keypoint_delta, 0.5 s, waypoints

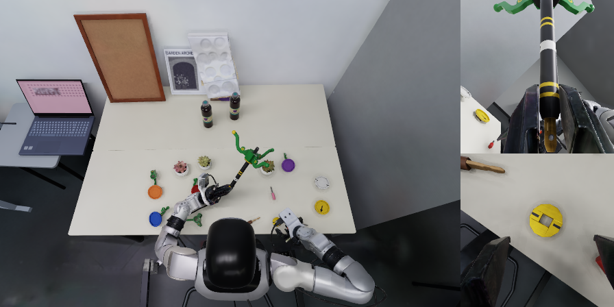R 220 978 165, -29 86 41, 81 0 59, 71. L 5 842 273, 84 -51 18, -28 -69 -67, 15. Camera 1030, 0 90 44, 100 -1 0

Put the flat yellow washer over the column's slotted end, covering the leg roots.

R490541515492497491497501500 L500500500504510510496490490
